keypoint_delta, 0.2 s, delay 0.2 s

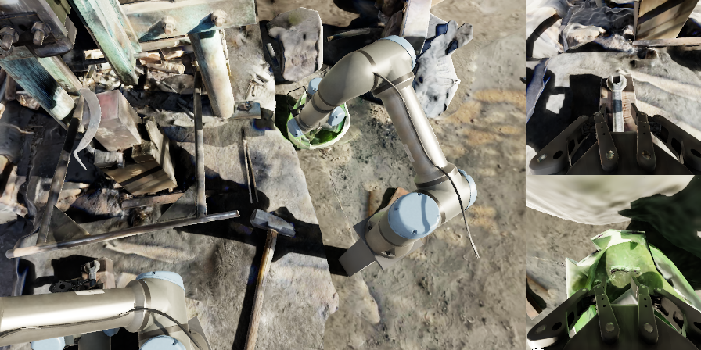R 218 1345 871, 0 100 -1, -50 1 87, 50. L -585 1185 139, -15 82 55, 97 2 24, 50. Camera 1520, 0 91 42, 100 0 0

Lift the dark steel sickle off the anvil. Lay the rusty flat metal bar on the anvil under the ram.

R529422479494499495492500494 L501490498495500499504500501
